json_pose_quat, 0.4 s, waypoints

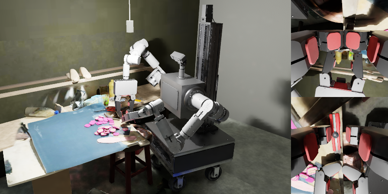R 446 -229 27, 7 0 -100, -100 -3 -7, 52. L 422 -143 29, -4 -86 -50, 100 -4 0, 1. Base. Camera 1002 1546 855, -36 -87 -34, -92 38 0
{"right": {"position": [0.446, -0.229, 0.027], "rotation": [0.026, -0.719, 0.694, -0.026], "gripper": 0.052}, "left": {"position": [0.422, -0.143, 0.029], "rotation": [0.344, 0.625, 0.601, -0.361], "gripper": 0.001}, "base": [0.000, 0.000, 0.000]}

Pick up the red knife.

{"right": {"gripper": 0.048}, "left": {"rotation": [0.345, 0.625, 0.600, -0.361], "gripper": 0.000}}
